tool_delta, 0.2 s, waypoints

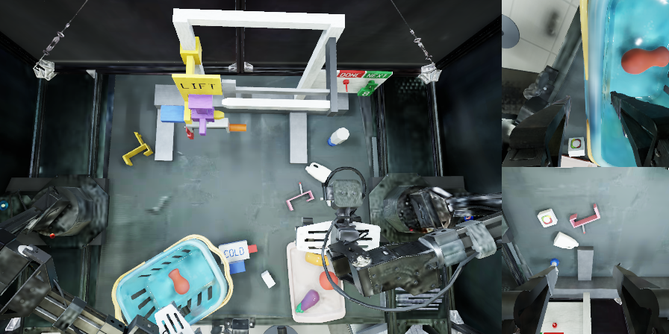R 175 642 -25, -1 94 34, -100 -1 -1, 59. L -118 779 -272, 0 100 0, -51 0 86, 42. Camera 899, 3 99 14, 100 -3 0

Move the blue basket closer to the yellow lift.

R500500500500500499501 L500500501501500499458
